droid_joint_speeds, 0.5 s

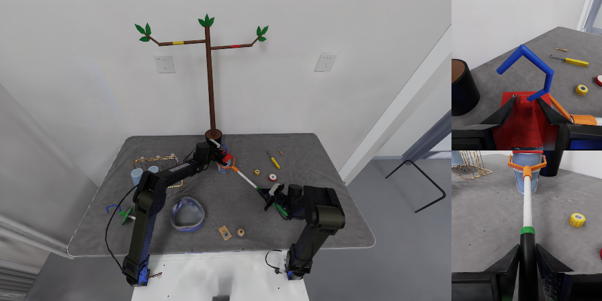R joints -10 97 23 40 -49 -29, 343 -236 51, 64 65 -41, 71 -70 -1, 20. L joints -28 127 94 10 15 9, 539 -40 146, 64 -65 -40, -72 -70 -2, 24. Camera -125 -22 880, 68 -3 -73, -4 -100 1

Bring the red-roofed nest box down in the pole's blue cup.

[0.00, 0.00, 0.00, 0.00, 0.00, 0.00, 1.00, 0.00, 0.00, 0.00, 0.00, -0.02, 0.00, 1.00]
